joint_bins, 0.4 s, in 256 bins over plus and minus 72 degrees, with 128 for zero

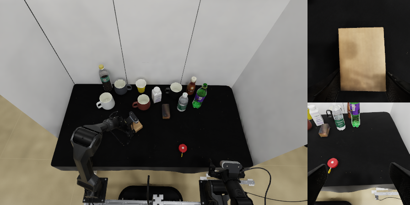R joints 3 -1 -28 -2 66 1, 96 -311 235, 83 0 -55, 0 -100 0, 101. L joints -20 107 -52 -25 21 56, 333 156 23, 22 -26 -94, -79 -62 -1, 64. Camera -98 15 1064, 52 0 -85, 3 -100 2

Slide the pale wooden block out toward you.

128 128 128 128 128 128 255 125 129 126 124 133 146 145
